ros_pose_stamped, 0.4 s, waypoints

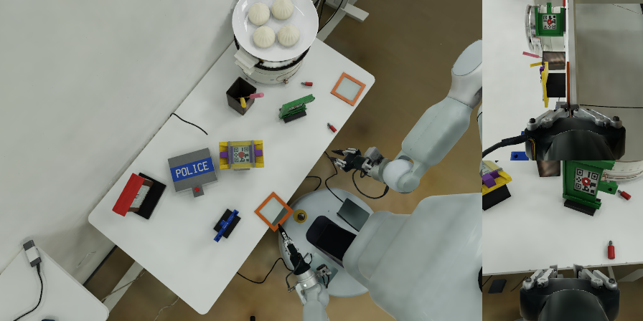R 280 -218 62, 60 -3 -80, -11 -99 -4, 30. L 277 124 3, 90 -45 0, 0 -1 -100, 5. Camera 434 161 1176, 10 -13 -99, -80 -60 0
right_pose: {position: {x: 0.2804, y: -0.2176, z: 0.0617}, orientation: {x: -0.947, y: 0.058, z: -0.316, w: 0.004}}
right_gripper: {position: 0.0298}
left_pose: {position: {x: 0.2769, y: 0.1236, z: 0.0026}, orientation: {x: -0.374, y: 0.599, z: -0.604, w: 0.371}}
left_gripper: {position: 0.0045}

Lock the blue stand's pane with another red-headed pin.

right_pose: {position: {x: 0.2812, y: -0.2985, z: 0.0488}, orientation: {x: -0.927, y: 0.099, z: -0.360, w: -0.035}}
right_gripper: {position: 0.0300}
left_pose: {position: {x: 0.2769, y: 0.1240, z: 0.0026}, orientation: {x: -0.374, y: 0.599, z: -0.603, w: 0.371}}
left_gripper: {position: 0.0000}
